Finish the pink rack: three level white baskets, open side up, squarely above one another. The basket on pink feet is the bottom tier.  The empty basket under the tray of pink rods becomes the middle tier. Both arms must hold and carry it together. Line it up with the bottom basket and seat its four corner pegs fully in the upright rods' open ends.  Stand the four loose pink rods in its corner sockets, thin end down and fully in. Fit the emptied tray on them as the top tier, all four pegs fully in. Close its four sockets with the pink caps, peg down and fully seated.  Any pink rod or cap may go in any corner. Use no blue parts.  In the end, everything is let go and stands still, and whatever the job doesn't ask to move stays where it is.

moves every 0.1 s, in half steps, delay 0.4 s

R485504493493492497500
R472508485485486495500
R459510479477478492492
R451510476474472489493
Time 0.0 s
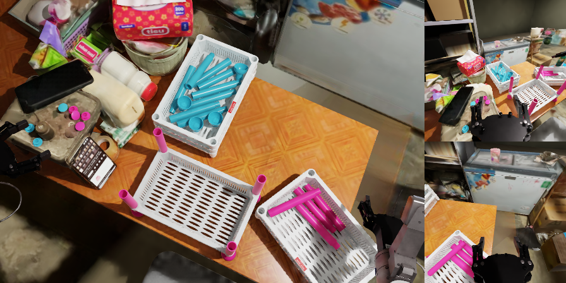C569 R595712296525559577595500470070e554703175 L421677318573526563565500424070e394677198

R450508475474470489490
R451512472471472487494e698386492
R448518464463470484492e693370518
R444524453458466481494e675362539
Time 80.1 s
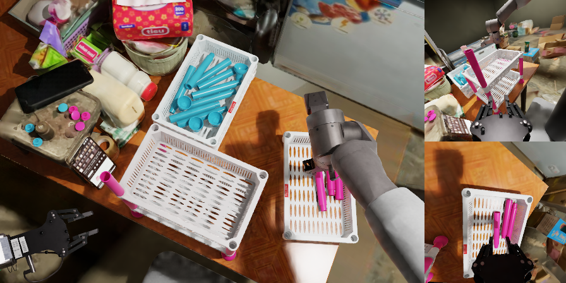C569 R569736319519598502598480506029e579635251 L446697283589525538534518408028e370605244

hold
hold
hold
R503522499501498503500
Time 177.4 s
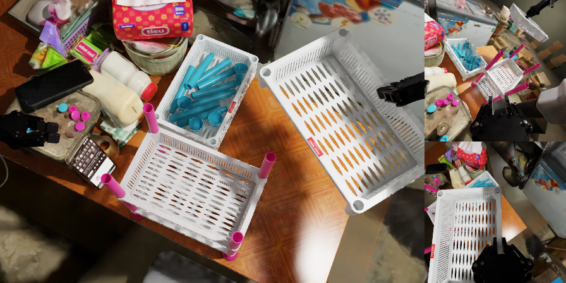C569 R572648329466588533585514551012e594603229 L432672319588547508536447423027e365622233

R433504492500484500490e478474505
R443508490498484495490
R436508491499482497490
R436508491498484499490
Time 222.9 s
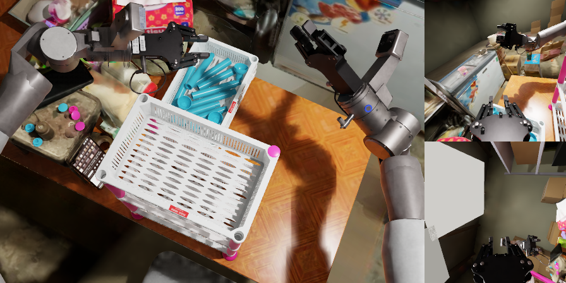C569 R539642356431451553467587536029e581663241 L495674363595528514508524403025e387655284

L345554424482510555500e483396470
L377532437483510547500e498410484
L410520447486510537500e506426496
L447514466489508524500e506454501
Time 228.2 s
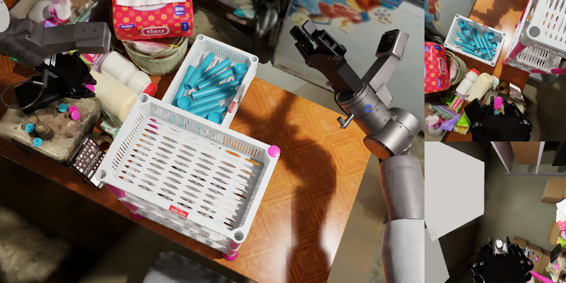C569 R539642356431451553467587536029e581663241 L444679346537593502501502400019e380606273

L571454464498502504490e526484520
L559464465e523488517
L543474471497502501490e518492513
L528486482e511494509
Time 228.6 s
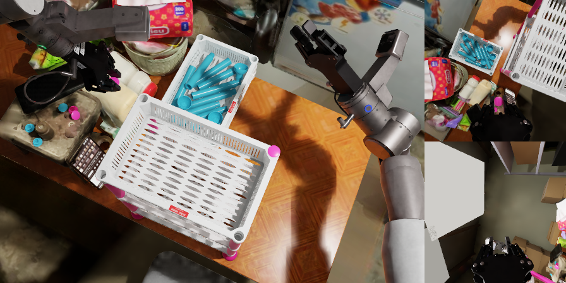C569 R539642356431451553467587536029e581663241 L460666341533595502503501400019e386601277

L512496492e506498505
hold
hold
hold
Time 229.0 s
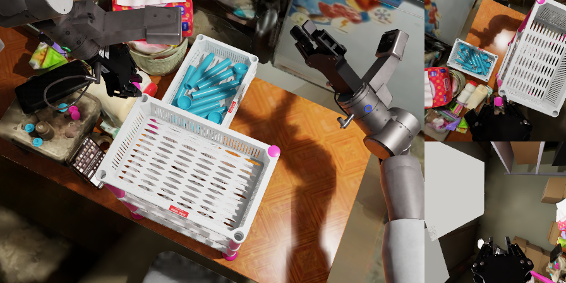C569 R539642356431451553467587536029e581663241 L471659335531595501503500400019e389599280

hold
L503502499
L503504497
L505506494
L505506494
L507506494
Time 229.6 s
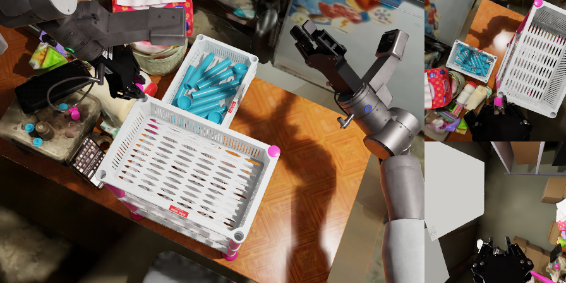C569 R539642356431451553467587536029e581663241 L472659335531595501502500400019e390599280

L506504496
L504506495
L505506494
L504504495
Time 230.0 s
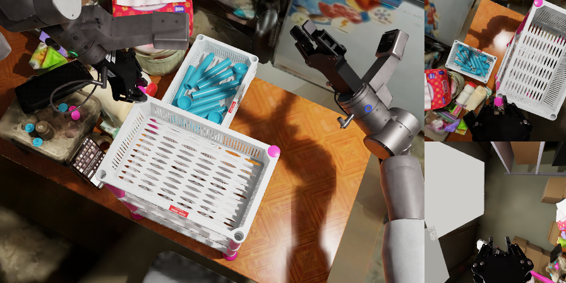C569 R539642356431451553467587536029e581663241 L473660334531595501502500400019e390599280

hold
hold
hold
hold
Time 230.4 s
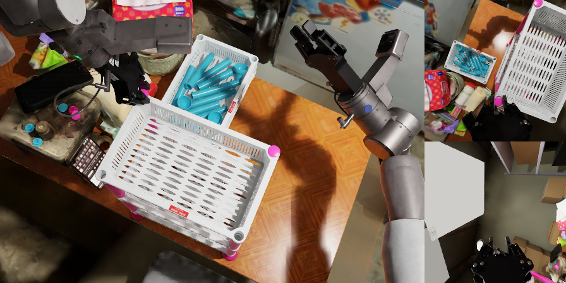C569 R539642356431451553467587536029e581663241 L474661333531595501502500400019e390599281

L498504499
L498506499
L498508499
L500508500
L501506498
L503504497500500496490
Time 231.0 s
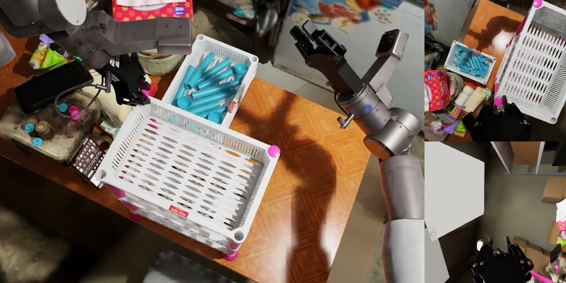C569 R539642356431451553467587536029e581663241 L474661333531595501502500400019e390600281

L504502500500500489490
L503502499502500481490
L498502499502500477490
L496502498499500478490
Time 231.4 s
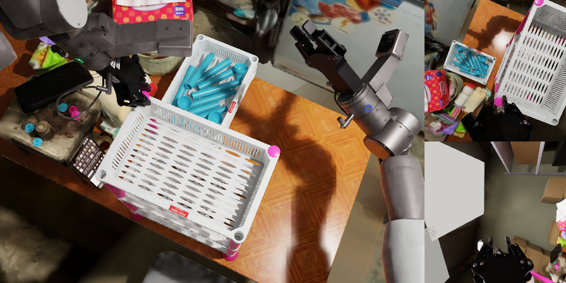C569 R539642356431451553467587536029e581663241 L474662333532595501502500400019e389601281

L496502498500500480490
L498502499500500489490
hold
hold
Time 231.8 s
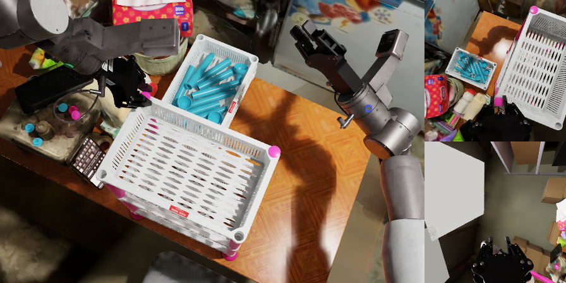C569 R539642356431451553467587536029e581663241 L474662333543590501502501400019e384608279

hold
hold
L498502499500500500514
L498502499500500500508
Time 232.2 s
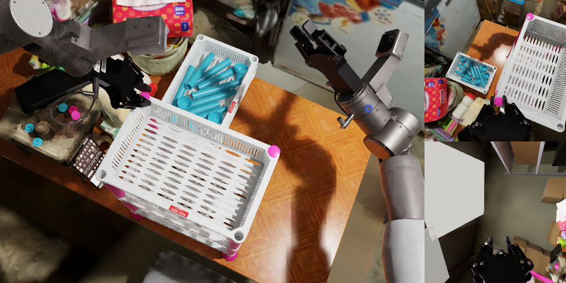C569 R539642356431451553467587536029e581663241 L474662333550587502502500400019e380612277

L498502499500500500506
hold
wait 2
L496492500
L496480500
